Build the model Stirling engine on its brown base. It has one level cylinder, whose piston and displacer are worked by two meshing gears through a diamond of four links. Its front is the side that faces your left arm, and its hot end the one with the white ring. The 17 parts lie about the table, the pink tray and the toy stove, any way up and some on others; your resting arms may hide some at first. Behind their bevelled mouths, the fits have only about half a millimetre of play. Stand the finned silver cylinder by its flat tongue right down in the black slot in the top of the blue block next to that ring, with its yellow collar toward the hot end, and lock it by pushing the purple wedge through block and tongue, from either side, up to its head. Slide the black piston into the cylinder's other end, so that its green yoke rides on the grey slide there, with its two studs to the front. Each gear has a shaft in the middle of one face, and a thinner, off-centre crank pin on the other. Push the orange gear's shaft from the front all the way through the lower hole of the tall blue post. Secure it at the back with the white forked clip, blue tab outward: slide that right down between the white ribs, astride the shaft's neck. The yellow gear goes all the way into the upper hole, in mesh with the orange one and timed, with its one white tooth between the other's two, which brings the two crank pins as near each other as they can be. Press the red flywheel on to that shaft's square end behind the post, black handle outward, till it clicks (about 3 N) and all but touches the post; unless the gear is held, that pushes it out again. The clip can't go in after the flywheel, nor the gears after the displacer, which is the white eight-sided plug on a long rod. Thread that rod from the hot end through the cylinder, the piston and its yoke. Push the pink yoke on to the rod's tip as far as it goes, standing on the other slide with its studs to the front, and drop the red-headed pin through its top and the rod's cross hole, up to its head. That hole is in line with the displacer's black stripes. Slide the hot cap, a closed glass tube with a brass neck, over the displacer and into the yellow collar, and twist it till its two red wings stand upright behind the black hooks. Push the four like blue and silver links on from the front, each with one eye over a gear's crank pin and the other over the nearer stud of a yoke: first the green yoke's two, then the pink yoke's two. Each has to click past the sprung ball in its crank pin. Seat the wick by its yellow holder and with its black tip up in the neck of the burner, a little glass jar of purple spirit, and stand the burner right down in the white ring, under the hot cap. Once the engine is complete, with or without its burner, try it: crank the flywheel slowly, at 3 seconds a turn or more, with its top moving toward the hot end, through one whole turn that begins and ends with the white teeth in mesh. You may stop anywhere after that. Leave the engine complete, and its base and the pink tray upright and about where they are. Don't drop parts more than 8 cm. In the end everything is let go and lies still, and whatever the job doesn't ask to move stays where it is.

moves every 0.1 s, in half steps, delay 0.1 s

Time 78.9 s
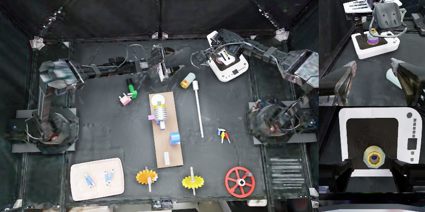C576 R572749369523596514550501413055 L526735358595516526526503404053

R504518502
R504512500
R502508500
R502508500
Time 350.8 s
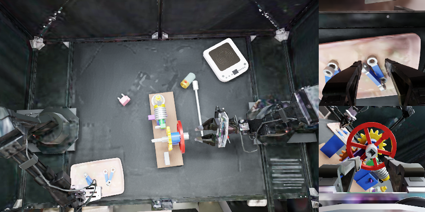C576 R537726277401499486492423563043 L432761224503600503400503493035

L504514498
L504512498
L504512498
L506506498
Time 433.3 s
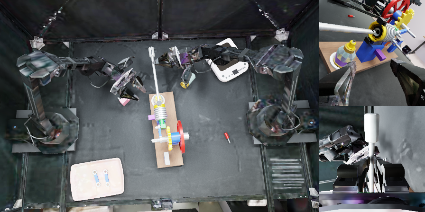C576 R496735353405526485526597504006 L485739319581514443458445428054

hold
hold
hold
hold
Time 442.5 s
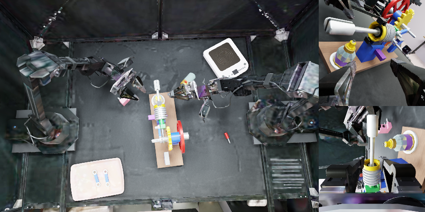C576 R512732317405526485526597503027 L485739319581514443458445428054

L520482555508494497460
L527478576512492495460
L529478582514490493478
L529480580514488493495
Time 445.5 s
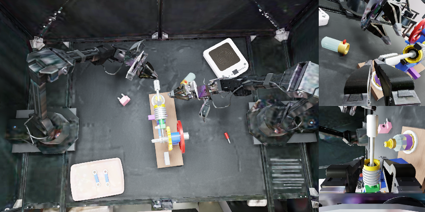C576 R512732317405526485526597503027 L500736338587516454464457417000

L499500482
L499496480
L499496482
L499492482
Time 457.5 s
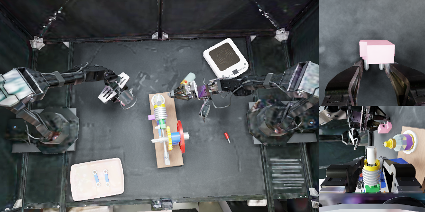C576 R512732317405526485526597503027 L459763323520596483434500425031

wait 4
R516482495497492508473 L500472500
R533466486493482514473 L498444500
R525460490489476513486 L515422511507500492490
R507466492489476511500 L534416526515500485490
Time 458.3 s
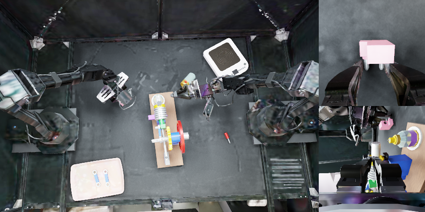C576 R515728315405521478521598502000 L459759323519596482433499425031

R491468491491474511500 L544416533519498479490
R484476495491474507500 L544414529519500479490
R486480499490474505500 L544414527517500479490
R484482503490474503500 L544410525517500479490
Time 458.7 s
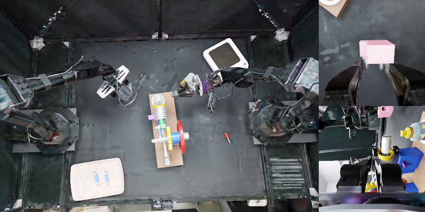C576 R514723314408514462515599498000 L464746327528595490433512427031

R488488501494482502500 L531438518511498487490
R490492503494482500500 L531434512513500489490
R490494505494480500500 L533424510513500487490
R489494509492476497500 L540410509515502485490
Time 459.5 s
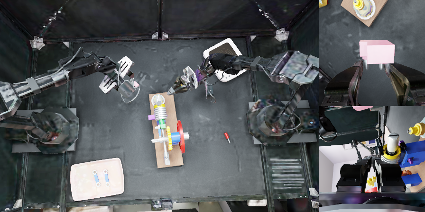C576 R511722315422511438519598493000 L474724329539592503434530431031

R493504512496484496500 L528434496512500493490
R493506514498486494500 L529436490512498497490
R493512516497482490500 L535428484512494501490
R491516519497478488500 L542414477516496503490
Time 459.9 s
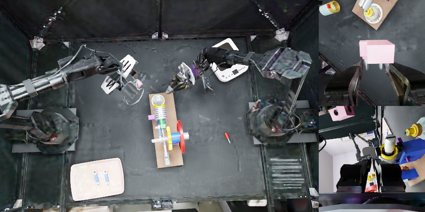C576 R510723317429512431523597493000 L477715327538592508434534433031

R495510516499484492500 L531438484512498501490
R489516517499484490500 L533448480514492505490
R482526523499480484500 L540446475517482511490
R481526521499480484500 L542446469517484509490
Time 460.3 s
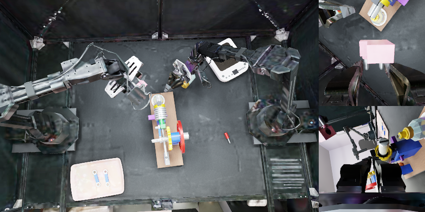C576 R508727319439515423532595494000 L482706322534593517435536433031

R465532516501484486500 L542454465521484509490
R447538511501486488500 L540458473524478508490
R448532505503488492500 L536466476520480505490
R466514496502492496500 L540468469524478504490
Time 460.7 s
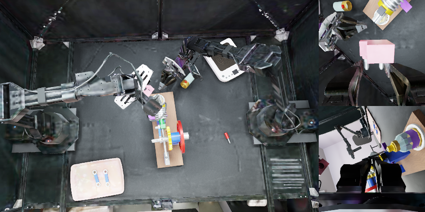C576 R502734323447520417541591496000 L488700315523593530439538430031

R484498495 L544468465530472502490
R492492497 L547472453534470498490
R494492498 L546474447534472496490
R496490498 L544476445537472490490
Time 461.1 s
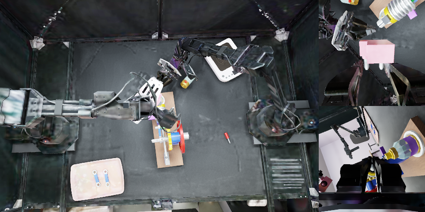C576 R500736323450521416542591497000 L495698308513587548449547428031

R496490500 L542480445537472488490
R496492500 L538480438537474482490
R496492498 L536484436537474480490
R496492498 L533486432538478476490
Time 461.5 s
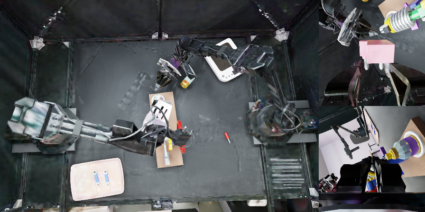C576 R499736323450521416542591497000 L501698297507574567462564433031

R498494498 L529490430538480476490
R500494498 L519486453525486480490
R500494502 L515490453524488477490
R500496502 L516494447528486474490
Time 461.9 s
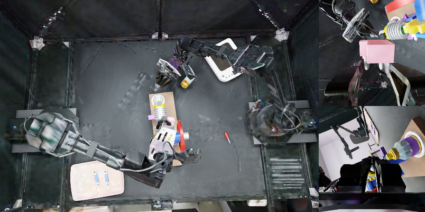C576 R499735322450521416542591498000 L505700285506560580473578444031

L511492455524488477490
L510496443524492477490
L510500439526492474490
L507500448524492476490
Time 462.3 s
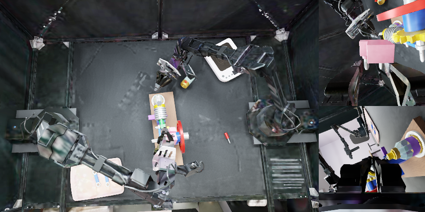C576 R499735322450521416542591498000 L507703276506547588483588455031

L504504442524496476490
L502510440526494472490
L502512442524496474490
L500518442524498476490
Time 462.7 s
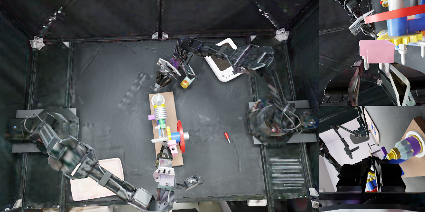C576 R499735322450521416542591498000 L507708265507532594493595468031

L498524444524500476490
L498530442524500476490
L495536448523500479490
L495538458521502481490
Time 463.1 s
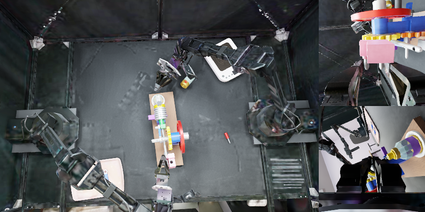C576 R499735322450521416542591498000 L507717255509517598500599483031

L498534468519502485490
L500524474513502485490
L501516484509502489490
L501510490507502490490
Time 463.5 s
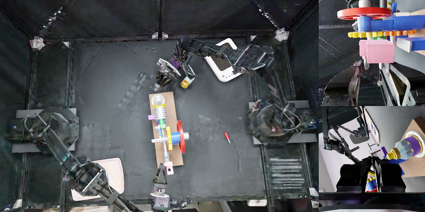C576 R499735322450521416542591498000 L506727250511506599501600494031

L500506494507500490490
L500502494505500490490
L502498494503500490490
L503494492503502490490
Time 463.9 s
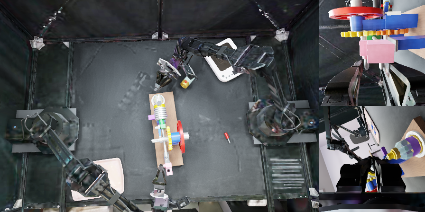C576 R499735322450521416542591498000 L505732249511502599500600498031

L502492494503502490490
L502492494503500490490
L502490494503500490490
L504486496501502488490
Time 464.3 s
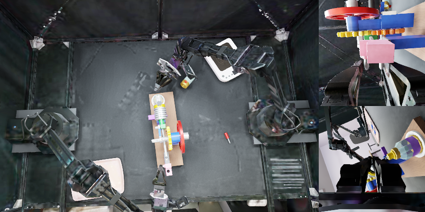C576 R499735322450521416542591498000 L505735249511500599499600500031

L504486496499502490490
L502484496499502490490
L502484496499500492490
L502484496499500492490
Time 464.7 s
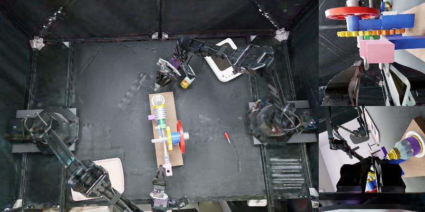C576 R499735322450521416542591498000 L505735249511500599500600500031

L502484496499502492490
L502484496499502492490
L502484496498500494490
L502486500
L502488500
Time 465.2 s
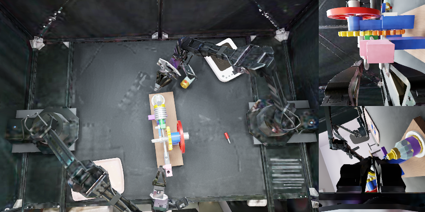C576 R499735322450521416542591498000 L505734248512500599502600500031

L502492500
L502492500
L500494502
L500496502
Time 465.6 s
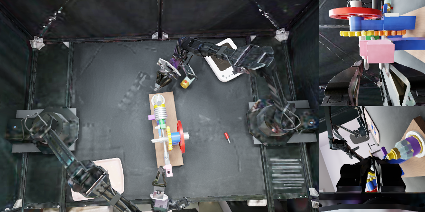C576 R499735322450521416542591498000 L506734248512500599503600500031

L500496502
hold
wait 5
R501500492 L500504506
R501500486 L497508510
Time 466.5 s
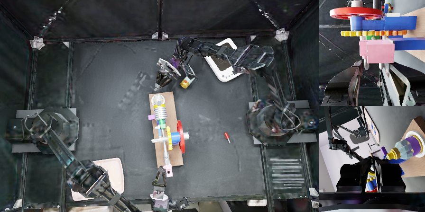C576 R499735322450521416542591498000 L505733248512500599503600499031

R501500480 L499510514500500498490
R501500480 L499510516
R501500482 L501508516
R501502484 L501506512
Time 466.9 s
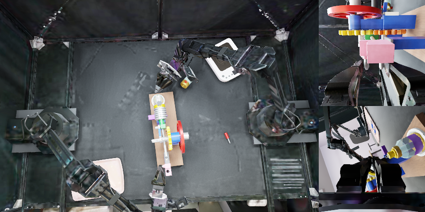C576 R499735320450521416542591498000 L505734249512500599504600499031

R503502484 L503504510
R503502486 L503504508
R501502488 L504504506
R498502494 L502502506
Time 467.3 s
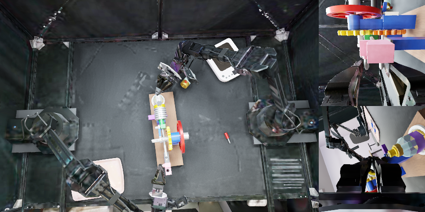C576 R500735318450521416542591498000 L505734250512500599504600499031

R500502496 L502502504
hold
hold
hold
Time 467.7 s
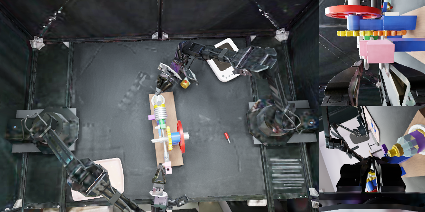C576 R500735318450521416542591498000 L505735250512500599504600499031

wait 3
L500502502
L500502506
L499502510
L497500512
L497498516
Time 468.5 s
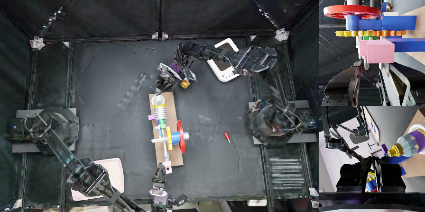C576 R500735317450521416542591498000 L505735251512500599504600500031

L497498518
L497500516
L499498516
L499498518
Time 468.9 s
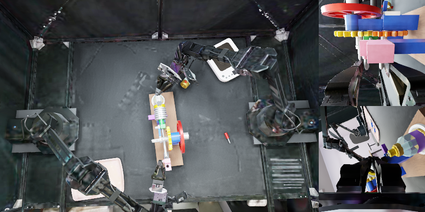C576 R500735317450521416542591498000 L505735254512500599504600500031

L497498516
L497498518
L497498518
L497500516
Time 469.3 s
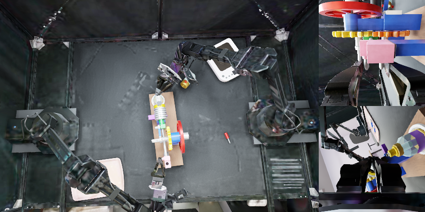C576 R500735317450521416542591498000 L504735256512500599504600500031

L497500516
L497498518
L497500518
L499500518
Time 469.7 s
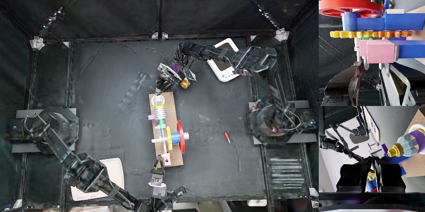C576 R500735317450521416542591498000 L504735259512500599504600500031

L497500518
L497500518
L497500512
L498500506
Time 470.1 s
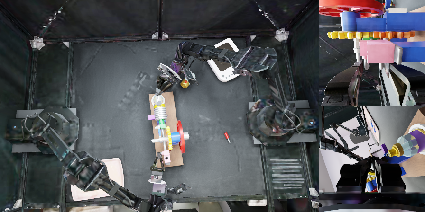C576 R500735317450521416542591498000 L504735261512500599504600500031

hold
hold
hold
hold
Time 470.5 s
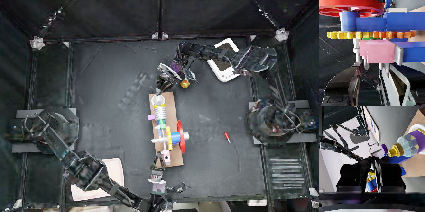C576 R500735317450521416542591498000 L503735261512500599504600499031

hold
L502500500
L502500500500500500519
L502502500500500500519
L502500500500500500516
hold
